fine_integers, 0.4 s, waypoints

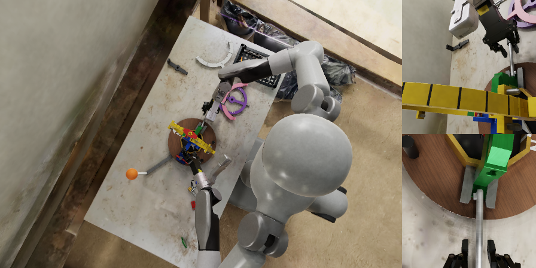R 348 -152 35, 13 50 -85, 99 2 16, 25. L 340 73 177, 63 -57 -52, -65 -2 -76, 68. Camera 256 127 1434, 6 -12 -99, -91 -42 0
34820,-15239,3512,-19143,-20400,-6856,2474,33992,7307,17746,-15798,20650,-14305,6820

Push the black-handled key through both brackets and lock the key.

35103,-14350,2413,-19131,-20383,-6856,0,34021,7310,17744,-15815,20640,-14313,6936
